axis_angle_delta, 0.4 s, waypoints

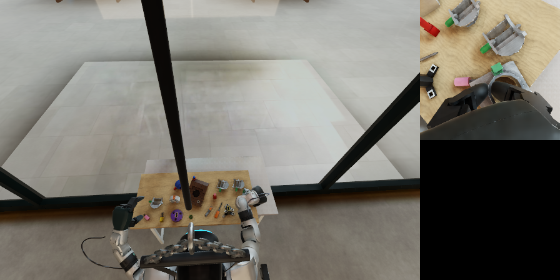R 350 -247 107, 31 45 -84, 63 -76 -18, 3, tips -24 74 121, -23 85 119, -58 39 53. L 267 256 225, 64 -56 -53, 55 -15 82, 82, tips 19 28 126, 21 121 127, 46 35 50. Camera -75 -17 1056, 66 -4 -75, -5 -100 1

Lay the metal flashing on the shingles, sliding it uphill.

right position: 0.1 -0.2 3.6; rotation: -0.98 -0.19 0.08 0.8; gripper: 2.0; thumb: 0.0 -0.2 0.1; index: -0.1 0.2 0.1
left rotation: 0.80 -0.35 -0.48 0.1; gripper: 8.7; thumb: 0.0 0.1 0.0; index: 0.0 0.0 0.0
